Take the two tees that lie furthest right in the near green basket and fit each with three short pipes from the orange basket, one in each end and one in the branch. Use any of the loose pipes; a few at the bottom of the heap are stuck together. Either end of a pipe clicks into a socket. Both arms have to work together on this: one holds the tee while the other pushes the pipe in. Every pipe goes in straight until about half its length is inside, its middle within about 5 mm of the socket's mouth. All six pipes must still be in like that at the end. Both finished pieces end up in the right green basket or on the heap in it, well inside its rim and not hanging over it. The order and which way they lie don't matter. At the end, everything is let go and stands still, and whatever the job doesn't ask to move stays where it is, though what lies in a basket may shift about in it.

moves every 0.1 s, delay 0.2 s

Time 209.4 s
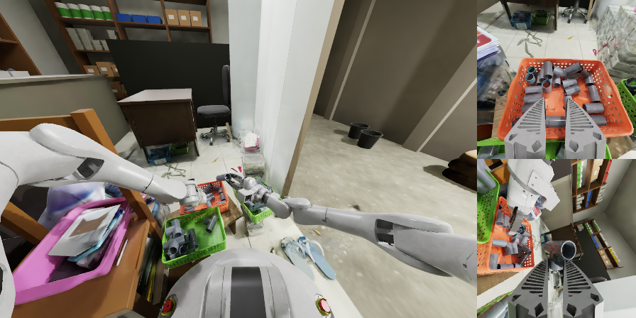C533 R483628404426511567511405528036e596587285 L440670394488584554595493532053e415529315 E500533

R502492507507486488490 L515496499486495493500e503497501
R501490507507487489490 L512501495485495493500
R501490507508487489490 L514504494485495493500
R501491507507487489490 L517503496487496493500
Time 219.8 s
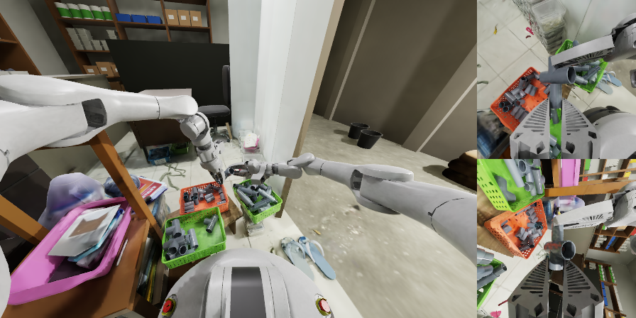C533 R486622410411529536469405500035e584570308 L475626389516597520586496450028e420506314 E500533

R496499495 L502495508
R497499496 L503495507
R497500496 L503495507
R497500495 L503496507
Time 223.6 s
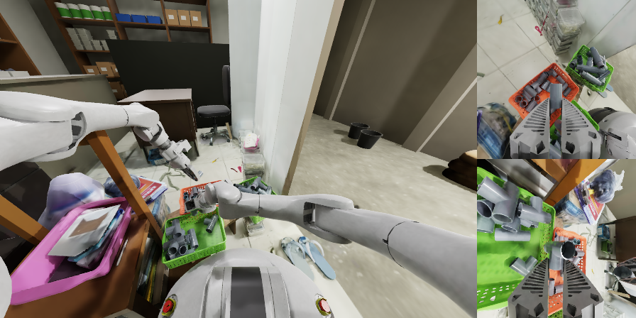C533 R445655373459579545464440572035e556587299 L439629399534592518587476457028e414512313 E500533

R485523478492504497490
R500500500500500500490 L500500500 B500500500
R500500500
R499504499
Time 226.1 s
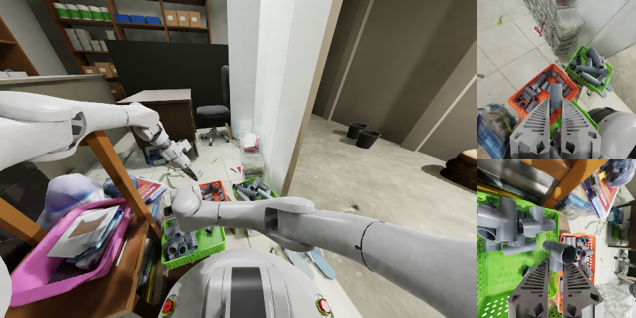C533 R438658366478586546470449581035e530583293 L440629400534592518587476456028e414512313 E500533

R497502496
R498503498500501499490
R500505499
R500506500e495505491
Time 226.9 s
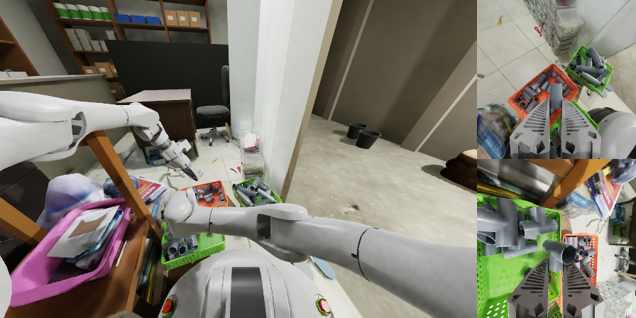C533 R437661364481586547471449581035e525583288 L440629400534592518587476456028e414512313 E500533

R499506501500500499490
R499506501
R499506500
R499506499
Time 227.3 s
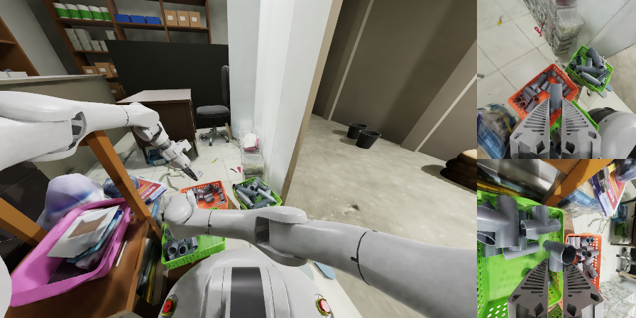C533 R437663364482586547471450581035e524584287 L440629400534592518587476456028e414512313 E500533

R500507499
R500507498
R500508498499501500490
R499507499e493500492
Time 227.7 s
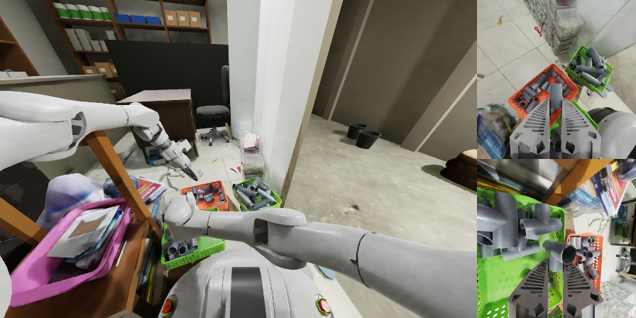C533 R437665365482586548470449581035e523584285 L440629400534592518587476456028e414512313 E500533

R499505499
R499506497
R500507499
R500506500
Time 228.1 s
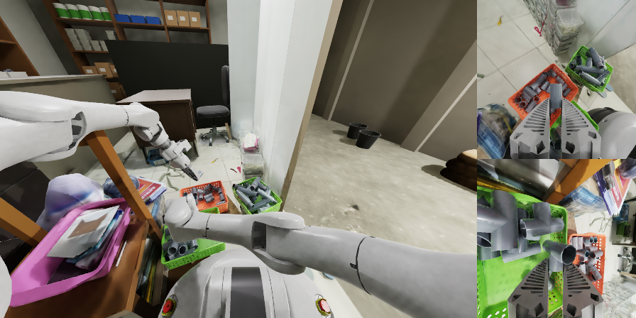C533 R437667364483587547471450582035e522584284 L440629400534592518587476456028e414512313 E500533

R500506500
R499506499
R499507499
R499507499
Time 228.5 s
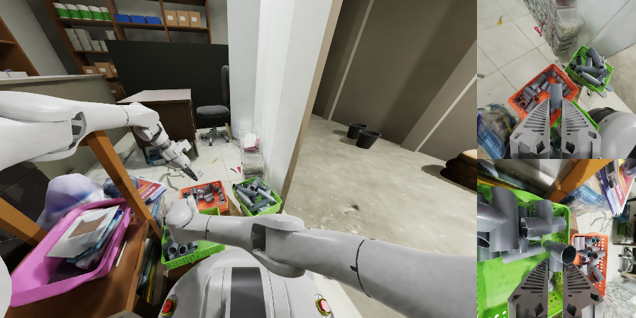C533 R437670364483587547471450581035e521585282 L440629400534592518587476456028e414512313 E500533

R499507499
R499507499
R499507498
R500507498
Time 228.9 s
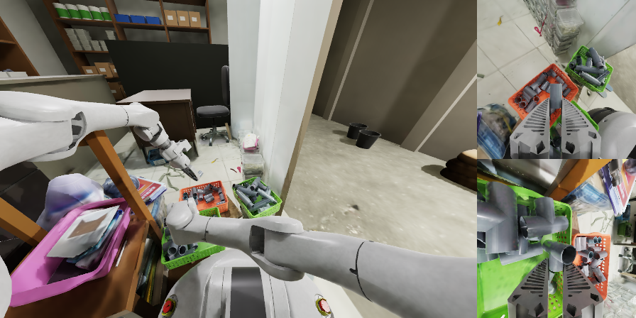C533 R437672365483586547471450581035e520585281 L440629400534592518587476456028e414512313 E500533

R499507498
R499508499
R499508498
R500507498
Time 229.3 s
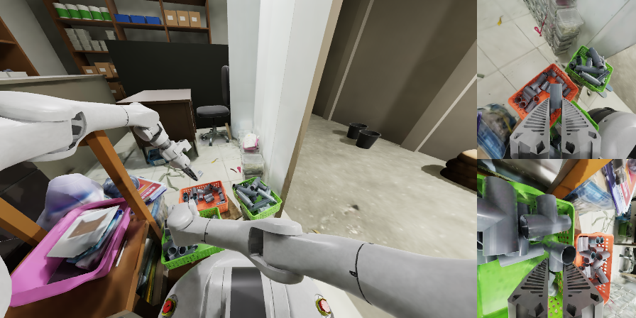C533 R437675365483586547471450581035e520585280 L440629400534592518587476456028e414512313 E500533

R499506498
R499506499
R499507498
R500507498
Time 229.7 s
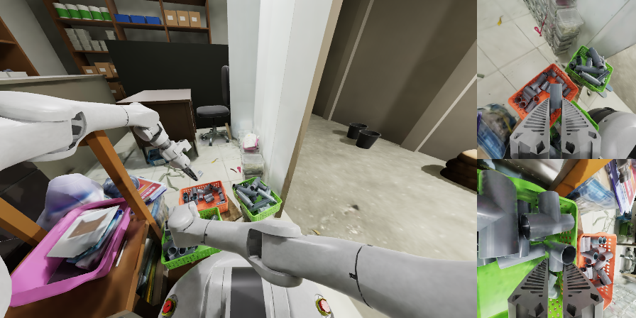C533 R437677364483586547471450581035e519585279 L440629400534592518587476456028e414512313 E500533

R499507498
R499507499
R499507499
R500500500
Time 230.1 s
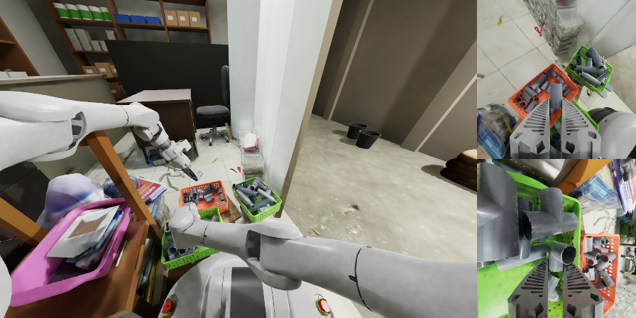C533 R437679365483586547471449581035e518585278 L440629400534592518587476456028e414512313 E500533

R500500500500500500490
hold
hold
R501502499
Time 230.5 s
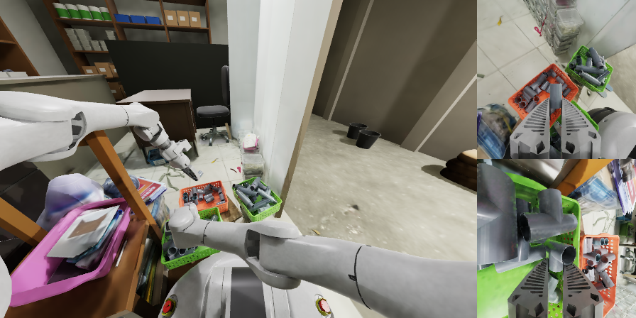C533 R436679365482586548471449581035e517584278 L440629400534592518587476456028e414512313 E500533

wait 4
R501501500500500500514
R501501500500500500512
R500501500500500500511
hold
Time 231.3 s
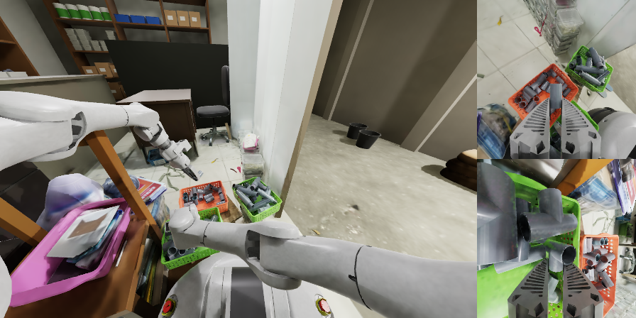C533 R436679365482586548471449581036e518585278 L440629400534592518587476456028e414512313 E500533

hold
hold
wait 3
R502490494
R504480489
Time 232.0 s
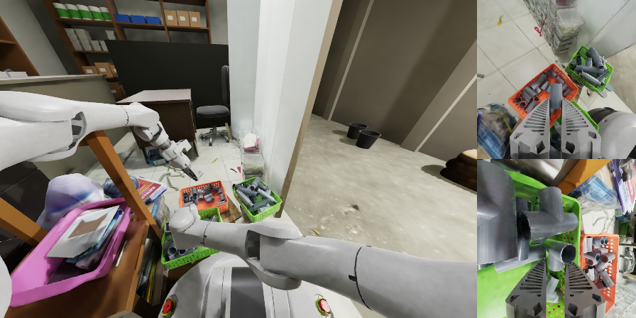C533 R436679365482586548471449581045e519585278 L440629400534592518587476456028e414512313 E500533

R511473489500497499500
R518470492500494497500
R522473498499489495500
R522477503499486494500
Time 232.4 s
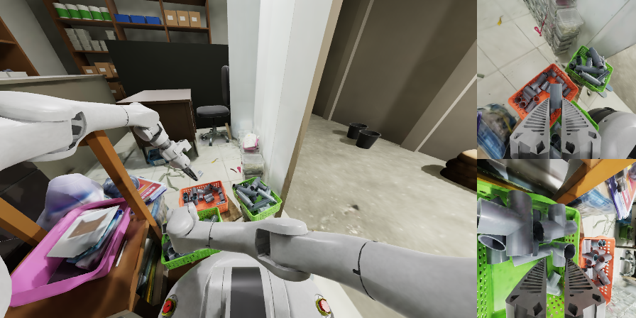C533 R438672358481587546468451581045e526587284 L439629400534592518587476456028e414512313 E500533

R522481506500484494500
R521484505500483494500
R522488504499483493500
R522489504498484493500
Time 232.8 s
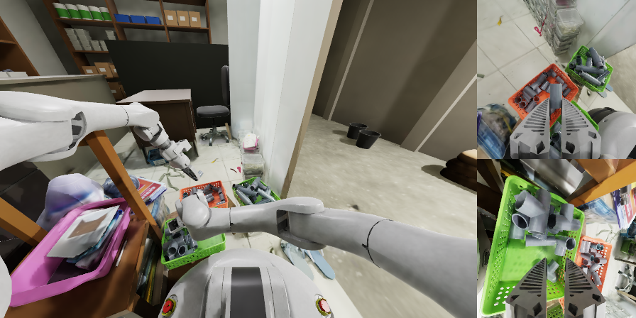C533 R445664356479589540448455573045e540585297 L439629400534592518587476456028e414512313 E500533

R522491505498484493500
R522492505499483493500e526472526
R522498507499483493500e523471524
R520499513500483494500
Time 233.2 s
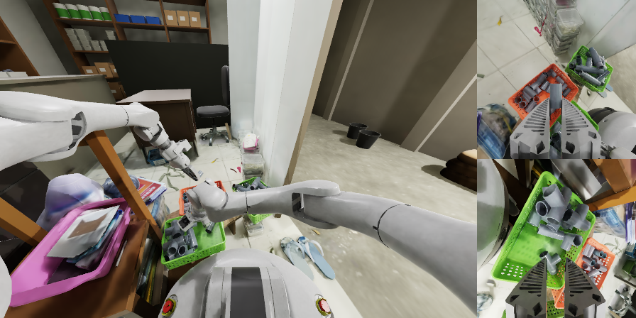C533 R451661355479592533431462562045e550579304 L439629400534592518587476456028e414512313 E500533

R516508513499484494500
R512514511499486494500
R507510509499490496500
R503508506499493497500e496488507
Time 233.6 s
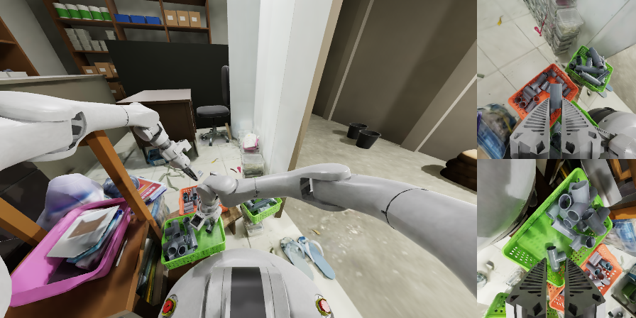C533 R459664357481595524414472542045e556571311 L439629400534592518587476456028e414512313 E500533

R502508505500494498500e495489506
R500504508501495498500
R501504506500496499500
R501505504500496499500
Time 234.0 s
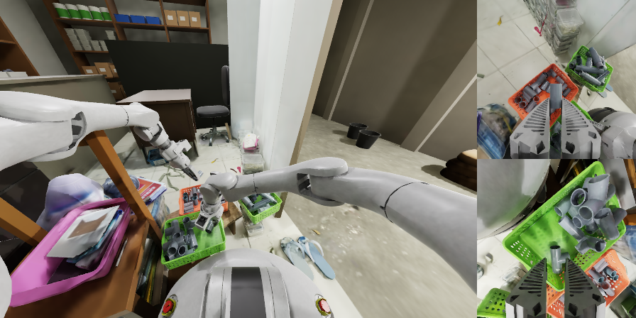C533 R461668358482596521409476534045e555568313 L439629400534592518587476456028e414512313 E500533

R501505503500496498500
R501505504500497498500
R501504504500497499500
R501503503e497494503
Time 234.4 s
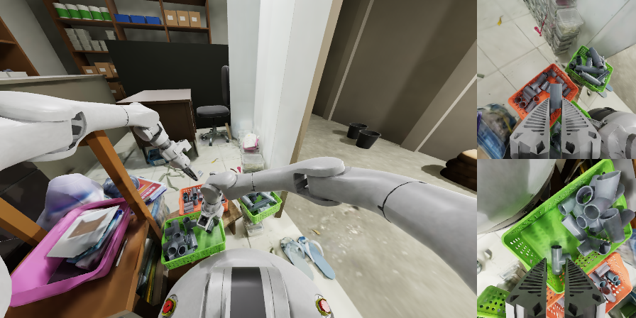C533 R461671359483597520407478528045e553567313 L439629400534592518587476456028e414512313 E500533

R500501502e498494503
R499497504
R500498503
R500499503
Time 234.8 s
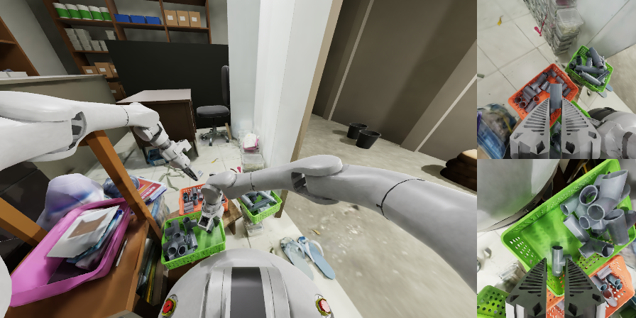C533 R461672359484597519406479526045e552566313 L439629400534592518587476456028e414512313 E500533

R501499503
hold
hold
hold
hold
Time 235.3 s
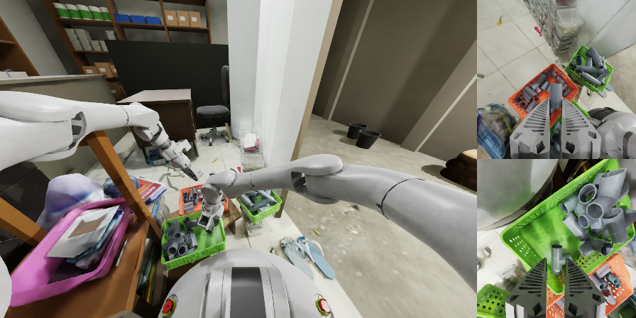C533 R461672360484597520406479526045e552566314 L439629400534592518587476456028e414512313 E500533

R499503499500500500505
R498505499500500500505
R498506499
R498507498
R498508497
R497508497
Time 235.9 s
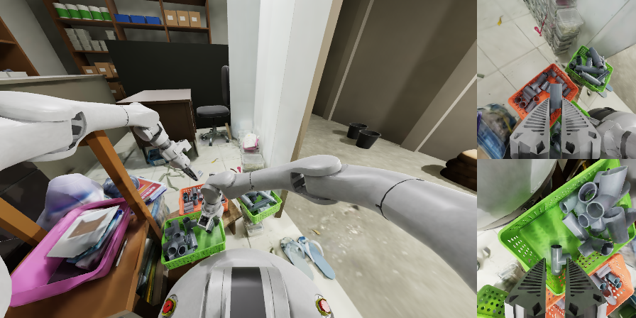C533 R461673360484597520406479526049e552566313 L439629400534592518587476456028e414512313 E500533

R497508497
R497508497
R498508497
R498507497500500499500
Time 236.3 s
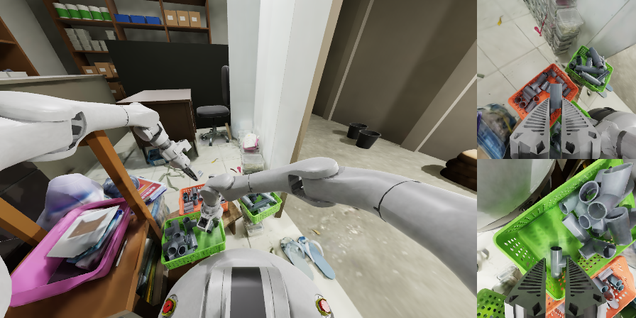C533 R460675360484597520406479527050e551567312 L439629400534592518587476456028e414512313 E500533

R497507497
R497507498
R498508498
R498508498
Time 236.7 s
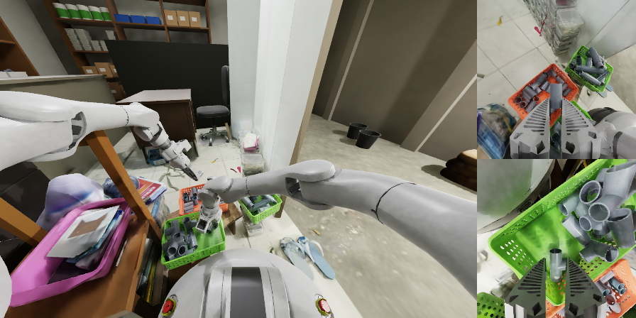C533 R459677359484597520406479527050e549569311 L439629400534592518587476456028e414512313 E500533

R498508497500500500500
R498507497
R498507499
R498507501
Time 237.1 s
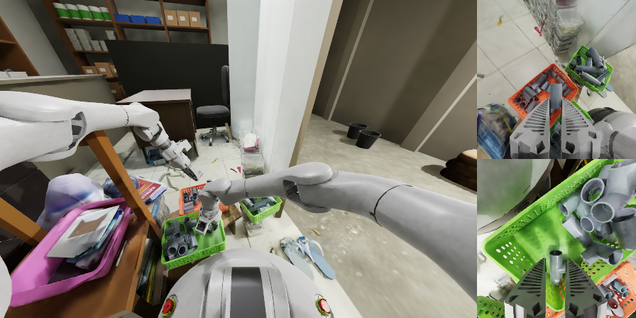C533 R458679359484597520406479527050e547570310 L439629400534592518587476456028e414512313 E500533

R499508500
R499508499
R499508499
R498508500
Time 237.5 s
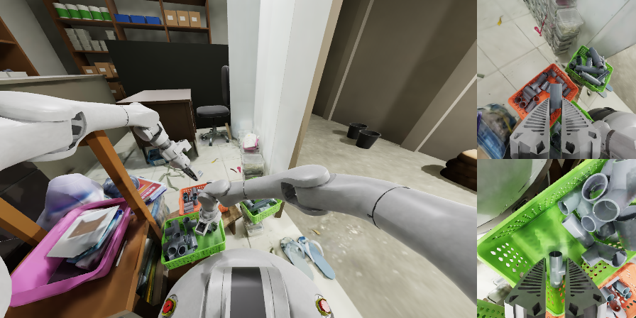C533 R458681359484597520406479528050e546571309 L439629400534592518587476456028e414512313 E500533

R498508500
R498508499
R499508499500500500500
R499508499
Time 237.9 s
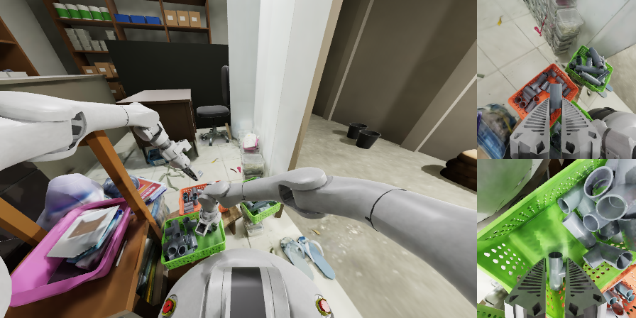C533 R458684360484597520406479528050e544572308 L439629400534592518587476456028e414512313 E500533

R499508500
R499505499
R499503498
R499502498
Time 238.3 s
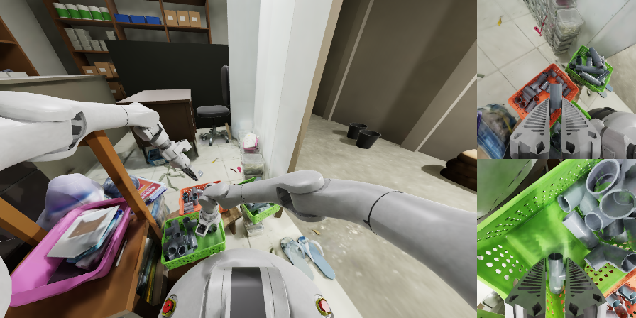C533 R457686360484597520407479529050e543573307 L439629400534592518587476456028e414512313 E500533

R499502498
R500502499
R500502499
hold
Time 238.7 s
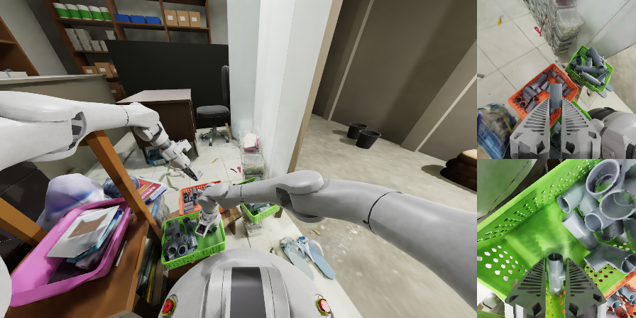C533 R457686360484597520407479528050e543573307 L439629400534592518587476456028e414512313 E500533

hold
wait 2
R500500500500500500460
R500500500499500500460
R501500500499500500465
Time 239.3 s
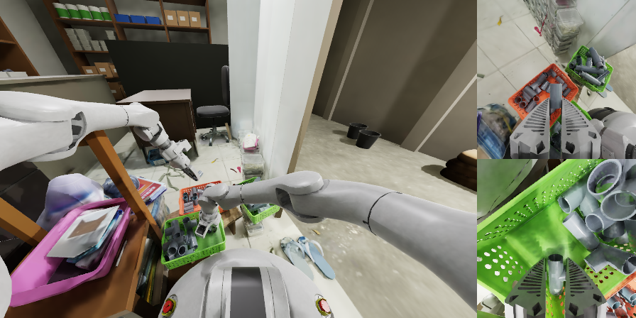C533 R457686360484597520406479528050e543574307 L439629400534592518587476456028e414512313 E500533

R500500500500500500465
R499490499500500500465
R498481498
R497470499
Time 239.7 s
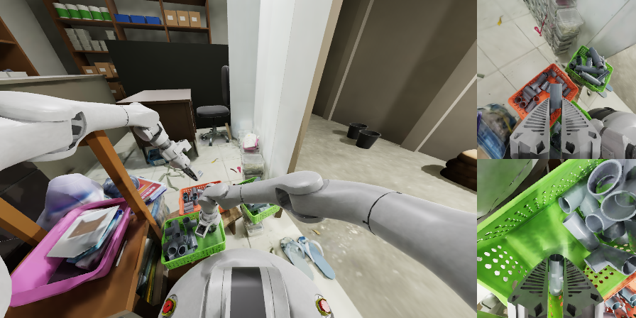C533 R457686359484597520406479527036e543573307 L439629400534592518587476456028e414512313 E500533

R496464499
R497474501
R498474502501501502490 L509499491500501500490
R497467499501502503490 L518496481500502499490
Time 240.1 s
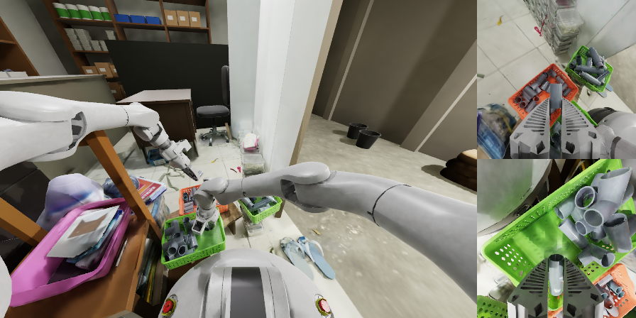C533 R456676358484597520406479527036e546569311 L439629400534592518587476456028e413512312 E500533

R497461499501502504490 L523493476499503498490
R502462505502502506490 L519494473499504498490
R507464510502502508490 L518495469499505498490
R509464514503503509490 L517496467499505498490
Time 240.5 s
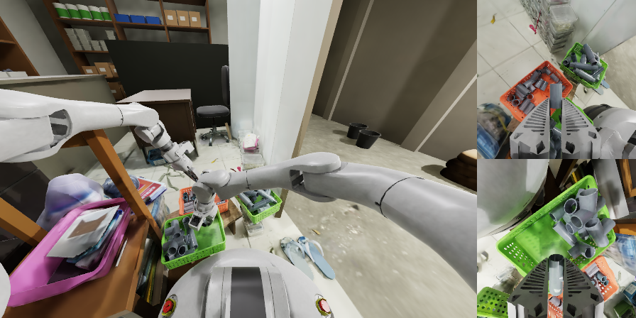C533 R454664356480596521407475528036e552564314 L446628392536592516585475454028e408510308 E500533

R507477511502502506490 L511497480499503498490
R511480515502502506490 L504499478499503498490
R515477520503502509490 L501501469498505498490
R519473524504503511490 L499502463498506498490
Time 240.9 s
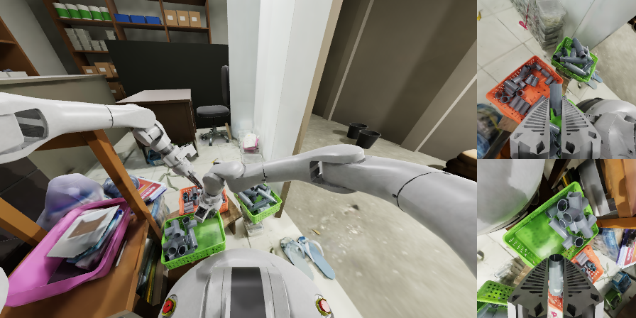C533 R457654359472593524410466529036e562561317 L451627382538592513582473449028e402508304 E500533

R514483517503502507490 L499501478499504498490
R514483517503502506490 L497502478500504498490
R515477520503502509490 L495504471499505498490
R520473525504502511490 L495504466499506497490
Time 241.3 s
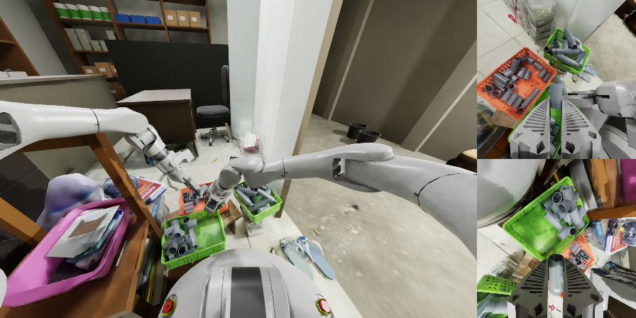C533 R462645366462588528416454530036e577559315 L451628369541591507577469444028e395508297 E500533

R515483517502502507490 L497502480500504498490e486507485
R515484517502502506490 L507507496500504498490
R514479521503502509490 L513516501498505498490
R518478523503502509490 L515519504498505498490
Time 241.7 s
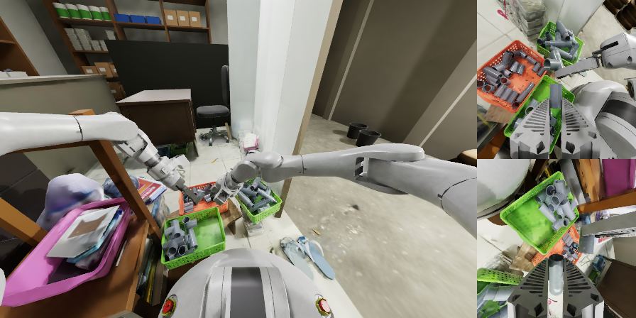C533 R468638373454583532422445530036e587558313 L449629360544590504573467440028e390509291 E500533

R513487515501502506490 L511513504499503499490
R502499511501501504490 L510510509500503499490
R494506510501501504490 L511508514
R493508510501501504490 L510507515
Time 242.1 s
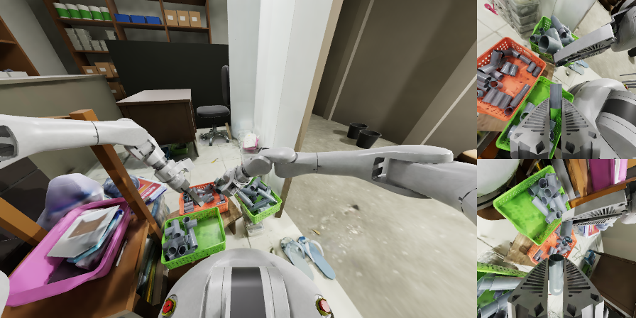C533 R472631381446576536430435529036e595557309 L454634361546589499568464437028e394512297 E500533

R493507508501500503490 L510505513500502499490
R494506507500500502490 L509504511
R495504505500500502490e495510498 L507504510
R495503504e497509498 L506503508
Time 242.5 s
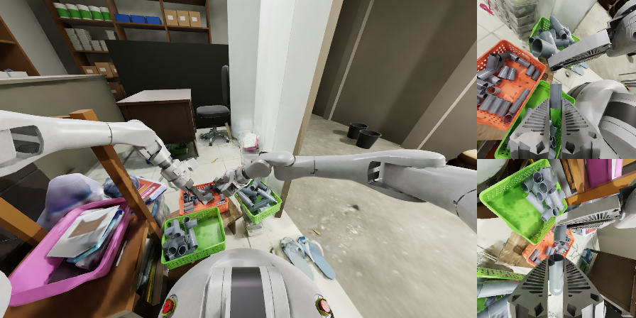C533 R470633384443573538433432529036e593560309 L457636365547588498567463435028e398514302 E500533

R497505502500500501490 L506502507
R497503503 L506502507500501499490
R496502504501500502490 L506502507
R496502504 L505502508
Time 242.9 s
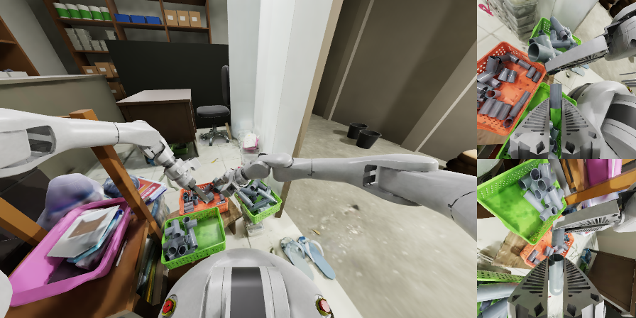C533 R469635386441572538434431529036e592563308 L458638367547588497566463435028e401514305 E500533

R498502502 L504501505
R498500501 L502501503
L502500503
L502500503
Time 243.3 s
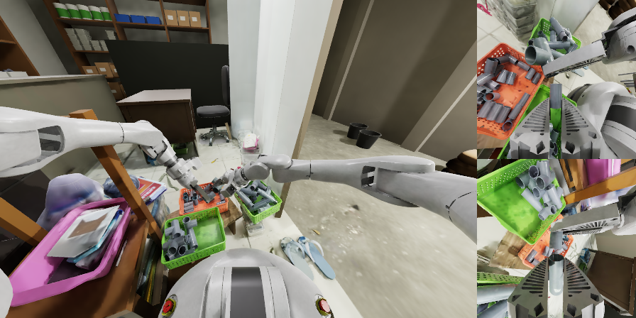C533 R468636387440571538435430529036e591563308 L459638369547588497566462435028e403515306 E500533

L502500502
L502500502
hold
hold
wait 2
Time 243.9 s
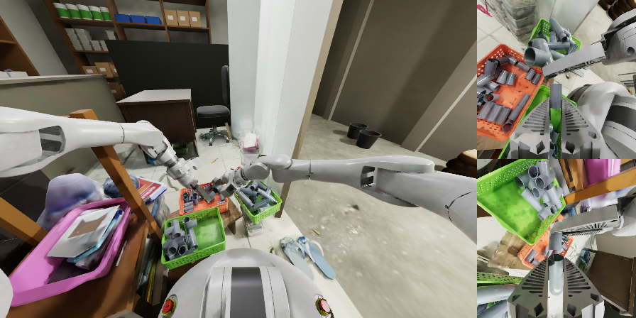C533 R468636387440570538435429528036e591563308 L460638369547588497566463435028e404515307 E500533

L501499504499501501490
L502497507498502502490
L503497508497502502490
L502499505497501502490
L500502504
L499503504
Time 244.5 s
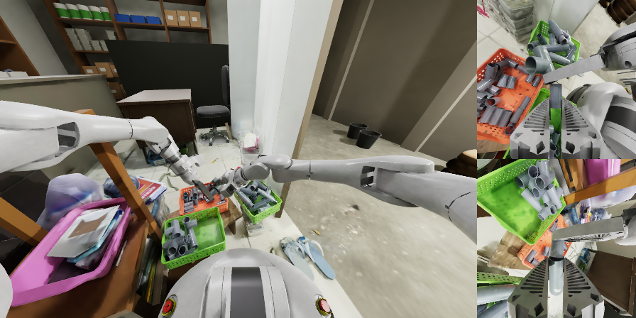C533 R468636387440570538435429528036e591563308 L461636373547588495564462434028e408515310 E500533

L497504504498497501490
L496504503497494502490
L499502500495489503490
L502500499494485503490
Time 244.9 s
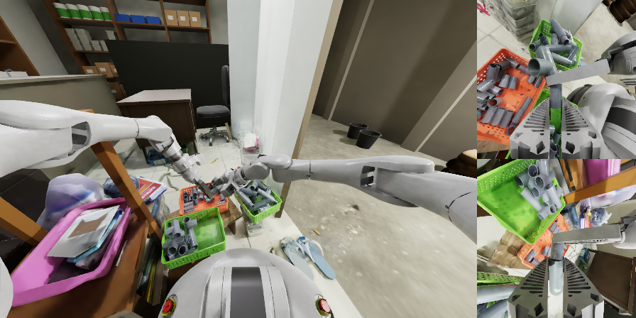C533 R468635387440570539435429528036e591563308 L461637375545589494566462435028e412515313 E500533

L502500498493484504490
L503500497493484504490
L504500499494488503490
L504500500496492502490
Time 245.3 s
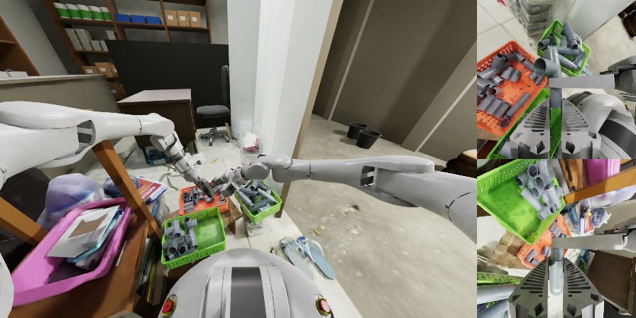C533 R468635387440570539435429528036e591563308 L463636376543590496579460453028e413516313 E500533

L504501500497496502490
L504501501e514496506
L505501504e517495507
L505498510
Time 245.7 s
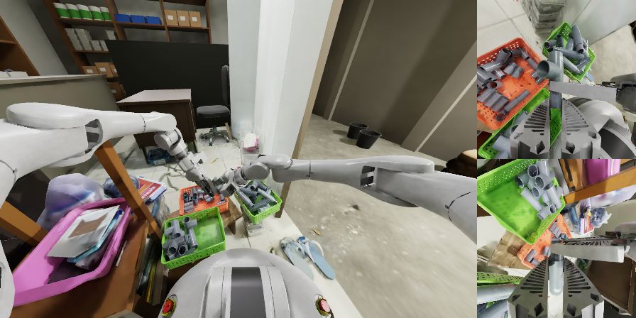C533 R468636387440570539435429528036e591563308 L465636377541591496584460463028e416516315 E500533

L505498510
L504500507
L504500505
L504500506
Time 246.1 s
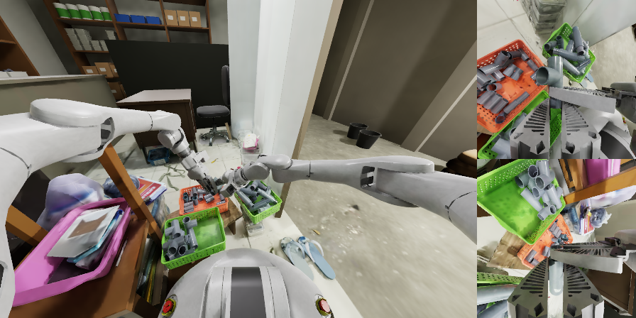C533 R468636387440570539435429528036e591564308 L467636380541591496584461463028e423516318 E500533

L504500507e515497504
R498500497 L504500507e516497504
R497499497 L503498508
R497498498 L503498507
